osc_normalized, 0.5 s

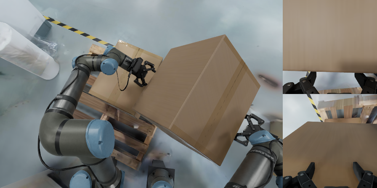R 387 -505 536, 50 72 -48, -85 51 -13, 88. L 586 -101 453, -31 -85 -42, -93 36 -5, 88. Camera 302 -106 1326, 21 8 -97, 12 -99 -6

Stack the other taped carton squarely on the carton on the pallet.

[0.063, 0.093, 0.049, -0.001, 0.004, 0.016, -1.00, 0.039, 0.109, 0.051, -0.006, -0.005, 0.016, -1.00]
